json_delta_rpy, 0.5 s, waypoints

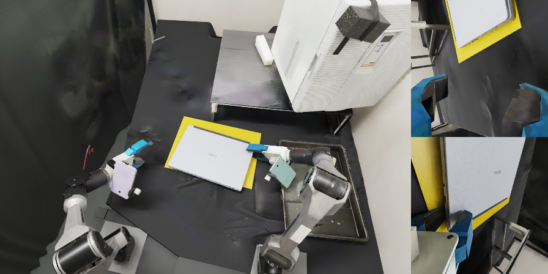R 417 -204 31, 31 74 -59, 6 60 79, 33. L 349 232 88, 69 -48 -54, -45 30 -84, 74. Camera -111 -40 969, 53 3 -85, 8 -100 1

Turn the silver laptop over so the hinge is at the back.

{"right": {"position": {"x": -32.9, "y": -29.5, "z": 25.2}, "rotation": {"roll": -4.6, "pitch": 9.0, "yaw": -10.2}}, "left": {"position": {"x": 7.9, "y": -18.9, "z": -2.8}, "rotation": {"roll": 0.2, "pitch": 0.4, "yaw": -5.4}}}
